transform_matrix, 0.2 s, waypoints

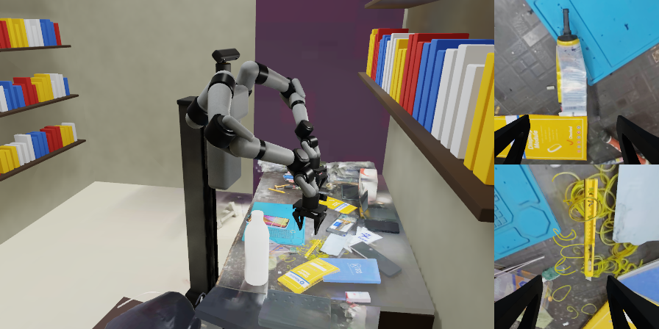R 442 -218 82, -1 -1 -100, 98 -20 0, 54. L 379 105 100, -2 -7 -100, -91 41 -1, 75. Base. Camera 650 -1327 725, -34 87 -34, 93 37 0
right matrix: 0.197 0.980 -0.006 0.442 0.980 -0.197 -0.012 -0.218 -0.013 -0.003 -1.000 0.082; gripper: 0.054
left matrix: -0.409 -0.912 -0.019 0.379 -0.910 0.409 -0.073 0.105 0.074 -0.013 -0.997 0.100; gripper: 0.075
base: 0.000 0.000 0.000

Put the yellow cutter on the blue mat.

right matrix: 0.181 0.983 -0.003 0.447 0.983 -0.181 -0.012 -0.216 -0.012 0.000 -1.000 0.072; gripper: 0.031
left matrix: -0.409 -0.912 -0.015 0.382 -0.910 0.409 -0.073 0.108 0.072 -0.016 -0.997 0.073
